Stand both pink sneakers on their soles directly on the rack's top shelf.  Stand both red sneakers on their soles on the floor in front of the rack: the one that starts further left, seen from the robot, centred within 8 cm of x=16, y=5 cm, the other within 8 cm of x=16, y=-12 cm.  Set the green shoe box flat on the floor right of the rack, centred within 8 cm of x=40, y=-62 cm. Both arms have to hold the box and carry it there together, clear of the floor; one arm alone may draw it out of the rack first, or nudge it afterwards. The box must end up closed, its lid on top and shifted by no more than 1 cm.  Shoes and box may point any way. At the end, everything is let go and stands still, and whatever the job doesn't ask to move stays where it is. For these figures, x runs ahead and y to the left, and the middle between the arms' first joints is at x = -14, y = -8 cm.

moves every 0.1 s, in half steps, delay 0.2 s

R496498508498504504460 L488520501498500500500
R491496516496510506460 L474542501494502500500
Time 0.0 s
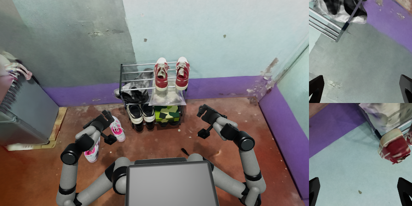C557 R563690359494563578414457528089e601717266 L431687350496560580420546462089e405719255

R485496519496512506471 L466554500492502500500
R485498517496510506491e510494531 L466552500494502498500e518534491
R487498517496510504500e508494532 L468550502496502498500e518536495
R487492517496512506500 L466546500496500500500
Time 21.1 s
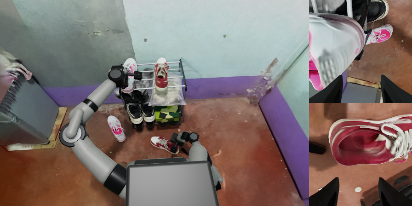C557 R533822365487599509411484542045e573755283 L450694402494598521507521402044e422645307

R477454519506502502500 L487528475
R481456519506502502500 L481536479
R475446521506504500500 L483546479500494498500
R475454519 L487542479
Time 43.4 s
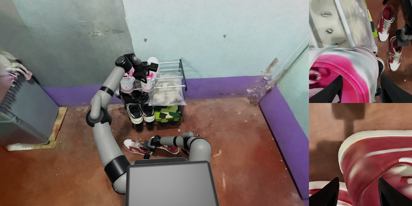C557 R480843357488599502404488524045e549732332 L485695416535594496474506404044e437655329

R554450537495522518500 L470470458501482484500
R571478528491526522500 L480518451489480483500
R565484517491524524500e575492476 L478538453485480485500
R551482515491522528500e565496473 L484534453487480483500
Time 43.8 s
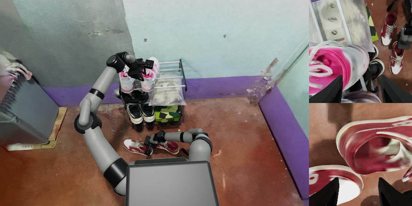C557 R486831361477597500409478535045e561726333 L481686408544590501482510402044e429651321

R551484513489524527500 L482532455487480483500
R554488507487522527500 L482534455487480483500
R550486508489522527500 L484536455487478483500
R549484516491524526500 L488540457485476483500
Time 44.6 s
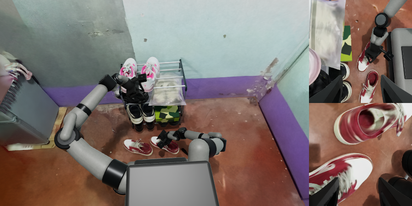C557 R503821368440580500438453562045e580723325 L480699389566575499507492401058e414653306

R518504499436576505500e528516463 L495556472483472477512e465532474
R505508488426582500500 L499558478485472477500e467536478
R503508486426580500500 L503562482485472475500
R506506492426582500500 L505560488485470475500
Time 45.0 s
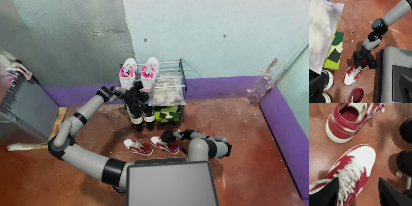C557 R507820370434575503480478595045e585724320 L481710383577563504522478405088e408658301

R508504496426582500500 L507564488485470475500
R504504494428582500500e499532480 L508560490487472475500
R502504494428582500500e491544478 L508560492487472475500
R506498494453556514540 L508562492485470475500
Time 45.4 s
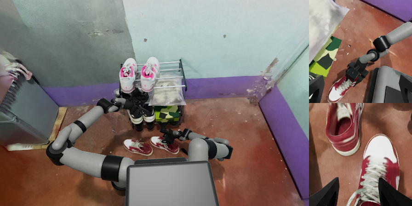C557 R510821370436576503538529587045e586727317 L484721380586549514534465413088e405664299

R512490501479532523540 L508564490485470475500
R528488509491528526531 L508562490485470475500
R537486516493528526511 L508562490485472475500
R531484512493526528500 L510562491485472475500e486558501
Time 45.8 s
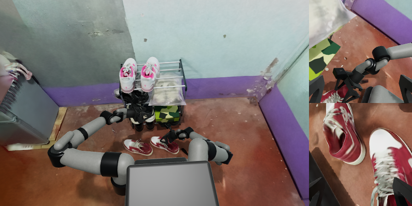C557 R511819372427568509558553562086e587732312 L486732379590534528542450424088e402672299

R528486507491526528500 L510564491485472475500e486564503
R531486512491528528500 L511566489483470475500
R531486514491528528500 L511566489483470475500
R531486512493528526500 L517564485483472475500
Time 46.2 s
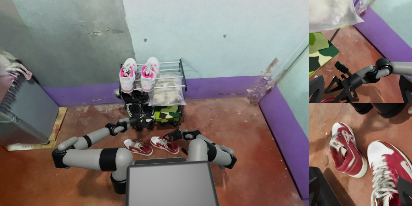C557 R517814376418553522556567549089e591732307 L488743378588521543546437438088e400683300

R531488512493528526500e508514466 L519564485483474473500
R533490512491528526500e506516466 L515564489485472473500
R527486511493526528500 L515566489485472475500
R525482511493526530500 L515570485483472475500
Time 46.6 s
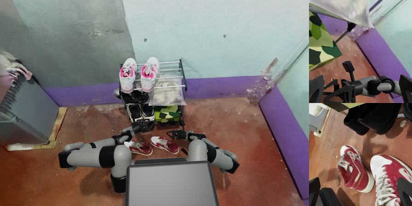C557 R523811380416539537552579534089e592734301 L491753376581508558542423452088e401696301

R529484513493528528500 L515566487483474475500e515592487
R533486516493528526500 L515566485483474475500e519594481
R531486514493526528500 L513566487483472475500
R529484515493526528500 L517568483483472473500
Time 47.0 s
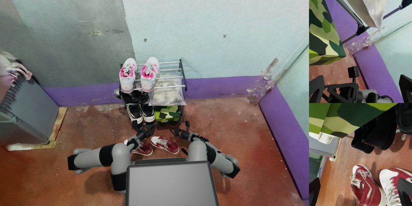C557 R528807384419525552541589521089e593736297 L494765375569501572535412467088e404712300

R531484518495528528500 L517566485485472473500
R531484518495528528500 L519562487485474473500
R529484515493528528500 L519560487485474473500
R525484515495526526500 L515554489487476475500
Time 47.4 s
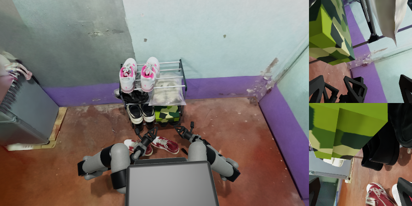C557 R534804388427513567526596510089e592738293 L496778373554498584523404483088e410729296

R519484513495520522500e491518476 L515548489489480479500
R516488509497516518500e489518477 L510538491491482484500e536550464
R502494502497508512500 L506522494495490490500e523532473
R500500498496508510500 L506522490494492492500
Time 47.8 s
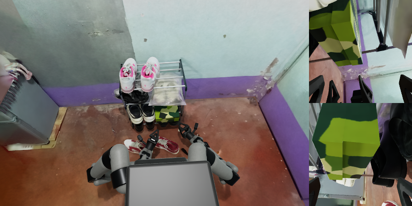C557 R540800392437504578513599506089e591740289 L498787372540497592511401492088e418740291

R504496502496508510500 L506522492496492492500
R506496504498508510500 L508520492496492492500
R510494506498508508500 L504520492494492492500
R508494506498508508500 L502516496496492494500
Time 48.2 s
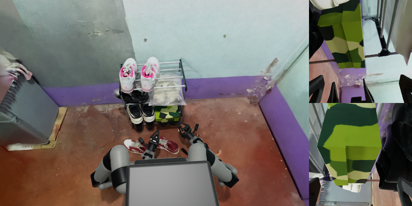C557 R540800392441502580507600503089e591741287 L500790370535497594506400495088e422745287

R506496504498508508500 L502516498496492494500
R508496504498508508500 L502518496496494494500
R504498502498506506500 L502514496496496496500
L502508496
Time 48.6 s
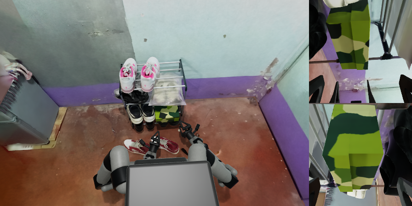C557 R542798393445500583502600501089e590742287 L500793370530498595501400497088e424747285

L502504498
L500504498
L500504498
L500504498
L500504498
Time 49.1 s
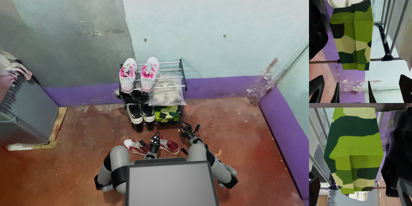C557 R542798393446500584501600501089e589743287 L500793370530498595500400498088e425748285

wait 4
R493496514516502507500
R487492527529504515500
R487500521535502520500
R485504511535496522500
R483504513519496513500
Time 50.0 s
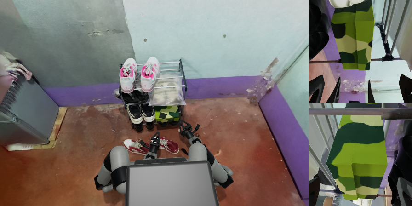C557 R542798397450482585493598517089e584747289 L500794370530498596500400498088e425748285

R477498525506498506500
R477488529
R483494521
R486494509
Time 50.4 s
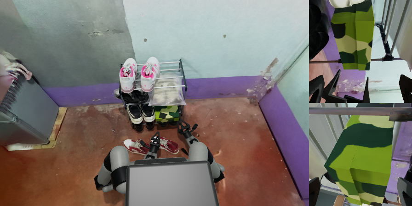C557 R540798401452471582487596527089e577751295 L500794370530498596500400498088e425748285

R488488503
R492484500
R496484496
R498494496492498496500
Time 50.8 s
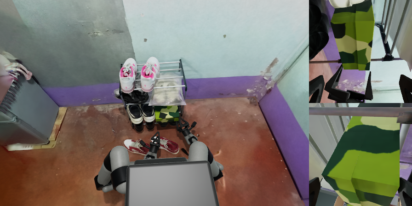C557 R537795403451471582487596526089e577751296 L500794370530498596500400498088e425748285

R498498502486498491500
R493498512487498489500
R489496517489498489500
R483494525485500489500e500500504
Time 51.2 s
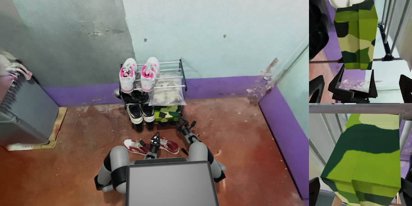C557 R537795403449480584491598518089e579750294 L500794370530498596500400498088e425748285

R480488533483500489500e500498508
R484490535484500491500
R480490535488500491500
R485490523496498496460
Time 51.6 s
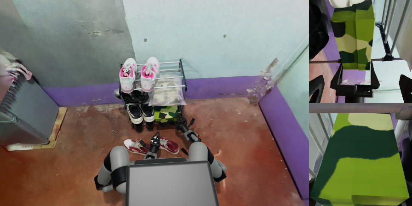C557 R534796408448495586499600505089e579749295 L500794370530498596500400498088e425748285

R490490509502498500460
R496492504502498502460
R496490504502498502460
R496490504504498502460
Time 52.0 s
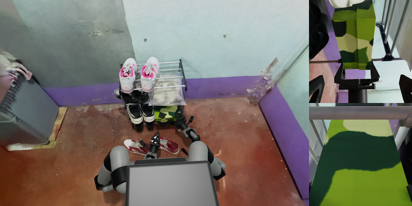C557 R533796411449499586502600502081e579749297 L500794370530498596500400498088e425748285

R497488486
R498482468
R498484452500500500490
R507492446
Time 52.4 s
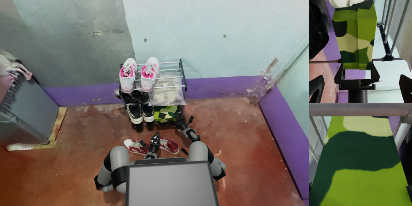C557 R531795408448498585500600503081e580748295 L500794370530498596500400498088e425748285

R509496448
R508496456
R506492468e508498466
R503488484e503502478
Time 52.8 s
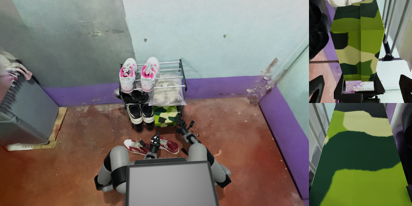C557 R532795398448501585501600500081e584748287 L500794370530498596500400498088e425748285

R503490486
R499490484502498500490
R499490484
R503492486
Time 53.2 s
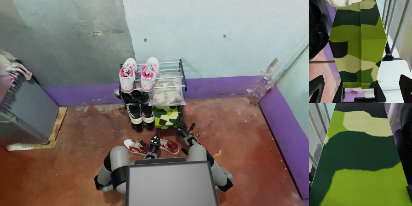C557 R532794394448500586501600500081e585747282 L500794370530498596500400498088e425748285

R503488488
R503490488
R502488490502500500490
R502488496
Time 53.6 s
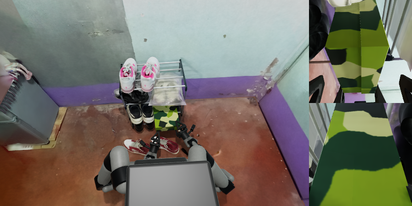C557 R533795391448501585501600500081e586747280 L500794370530498596500400498088e425748285

R502490500
R502490502
R502490502
R502490502
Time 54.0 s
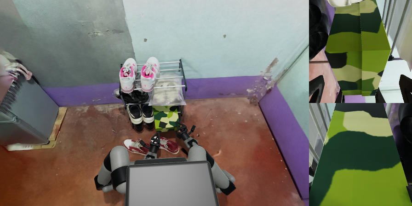C557 R533795390448501585501600499081e587746279 L500794370530498596500400498088e425748285

R502490504
R502492504
R502492504
R500494502
R500496502
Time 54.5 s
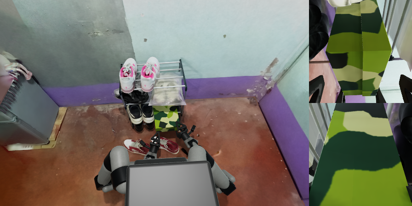C557 R533794390448501585501600500081e587746279 L500794370530498596500400498088e425748285

hold
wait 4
L500502508510498495500
L499506518520496491500
L501514512531498490500
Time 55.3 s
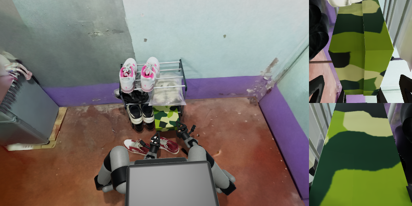C557 R533793390448500585501600501081e587746279 L500794371529496596500400496088e427749284

L508514502535500488500
L512510509520500491500
L515502521504500496500
L515490527
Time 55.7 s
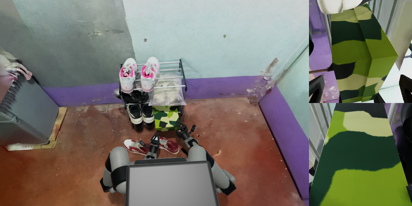C557 R533793390448500585501600501081e587746279 L499798373526477594494403477088e433753284

L509490528
L503488518
L503484510
L502480506
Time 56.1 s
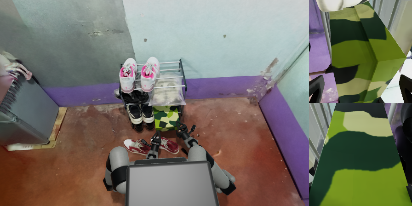C557 R533793391448500585501600501081e587746279 L501796377526476594493403477088e436755285

L502480506
L500490504492502504500e488496495
L502496506486502505500e486494497
L503496514486502505500
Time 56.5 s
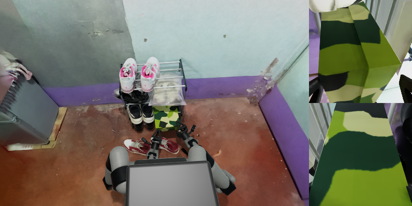C557 R533793390448500585501600501081e587746279 L502793379526478594493402479088e435754286

L503498520486500505500
L505496526486500505500
L507494526486500505500
L505496524488500505500
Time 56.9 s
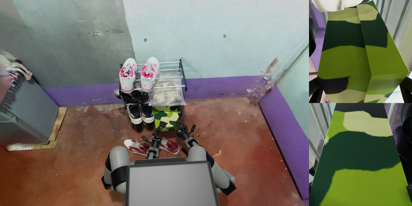C557 R533793391448500585501600501081e587746279 L503794382527489596496401490089e433753288

L505494516492502504500
L505496512494500502500
L505500512494500502500
L505502514494500502500
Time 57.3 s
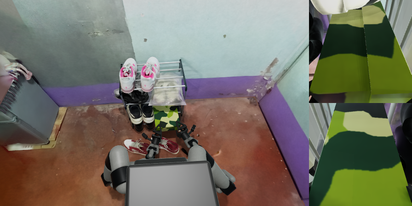C557 R533793391448500585501600501081e587746279 L503793385528497596499400497089e433752291

L507498516496502502500
L505502514494500502500
L504502508496500502460
L504498502498502500460
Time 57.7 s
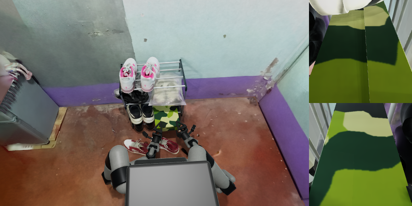C557 R533793391448500585501600501081e587746279 L504794388527501596500400501089e433752292

L500500500500502500460
L500500500500500500460
L502498502500500500460
hold
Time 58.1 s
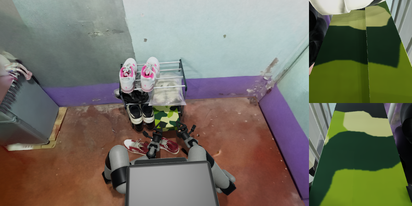C557 R533793391448500586501600501081e587746278 L504794388527501596500400501080e433751293

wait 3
R503496470500504500490 L503496474500504500490
R507494440498508500490 L505494446498508500490
R503500438498506502490 L505500444498506500490
R501508434496504502490 L503506442496506500490
R501500430498506500490 L501500438498508500490
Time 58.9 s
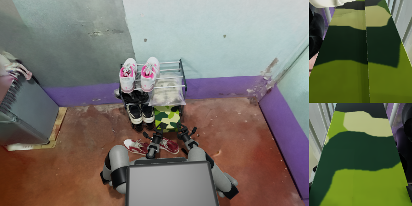C557 R534792383452500588501600500081e589744272 L505792382531501595500400502080e430750291

R499494440 L500494450500506500490
R495504436498506500490 L497502444500506500490e482496465
R494500428498508500490 L495500438500506500490e478492459
R493500438 L497502444498506500490
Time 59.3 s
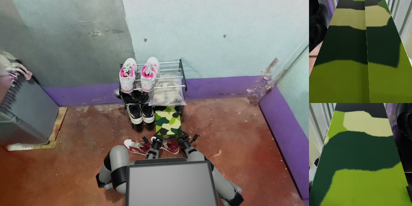C557 R535792372456501590501600499081e591740263 L506792372535503594500400503080e426748286

R483504437498506502490e511478475 L487504449500508500490
R475498433500510500490e509480478 L477500447502512500490
R477498443502508500490 L476500453502510500490
R477502439500508500490 L478504451500510502490
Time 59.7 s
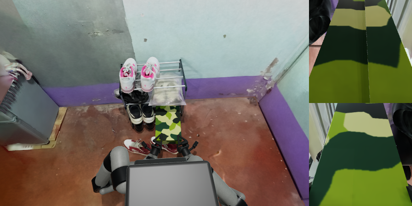C557 R533791360462501593501600499081e591737256 L504791362541502591499400503080e421745281

R477500433500512500490e508484492 L483500447500514500490
R481496443500510500490e514484505 L484502455500512502490
R489496443500508500490 L492498454500514500490
R495486438504512498490 L501492448502516500490
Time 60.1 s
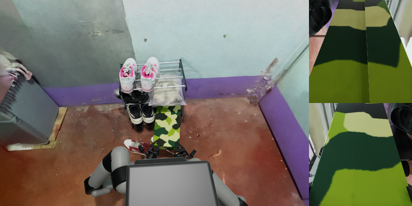C557 R529793347470503595500600497081e592734253 L500793351548505588501400505080e414739279

R495492442502512500490 L498496452502514500490e481480481
R505496442500514500490 L510500458500518500490e487486485
R513494437502522500490e502492502 L524498457502524500490
R508496452500516500490 L518500467500518500490
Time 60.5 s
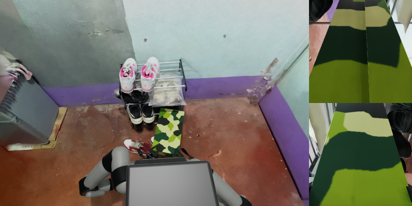C557 R529791336480502598501600499081e593732254 L501791344557503582500400503080e410735278

R517498471500516500490 L527498487500518500490
R531496474502524500490 L546496494502526500490
R545498480502530500490 L562500509502532500490
R550500494502530498490 L565504523502532500490
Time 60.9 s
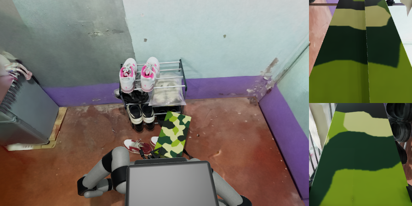C557 R534790328495502600500600498081e593731253 L507791339569503572501400504080e410735279

R547496518502524498490 L564498541504526500490
R544494534504518498490 L560496549502520500490
R533496530502512498490e509504522 L544498540502514500490e527528519
R528498535500510500490e511504529 L540500542500510500490e529526517
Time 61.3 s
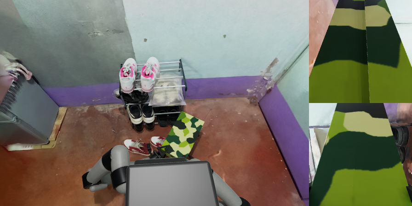C557 R544791329513503599500600497081e592732253 L519792346581503558502400504080e414738286

R532498548500508500490 L539500552500508500490
R528500543 L536502546500508502490
R527494551502504500490 L533496552
R531500556498504500490 L537500554498504500490
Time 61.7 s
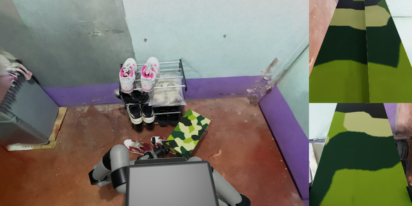C557 R550791337520503598499600497081e594732256 L527791355585504553502400504080e420743292

R528500547 L532502546498504500490
R532496550 L536496548
R537500552 L543498552502504500490
R534500544500502500490 L538500542
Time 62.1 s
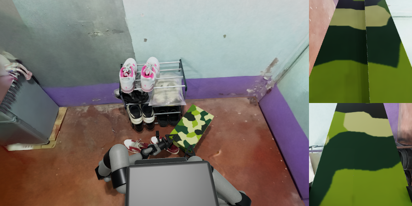C557 R556791346521504598499600496081e594733258 L533792365586505551502400505080e427746298

R534500540e487512481 L540498540500504502490e545518518
R540506544 L546504546e553520521
R538504538 L540504538
R540504536498502500490e483514481 L542504534498500502490
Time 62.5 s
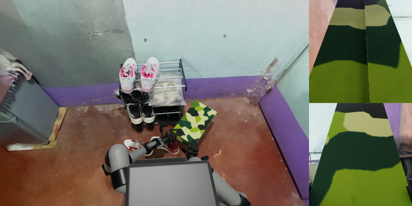C557 R564791357522504597498600496081e593734256 L541791375587505550503400505080e436748304

R548502542496500502490e475518475 L552500541
R544498536 L546498534498500502490
R546496532498500502490 L549496530
R552504537e475518483 L554500533496498504490
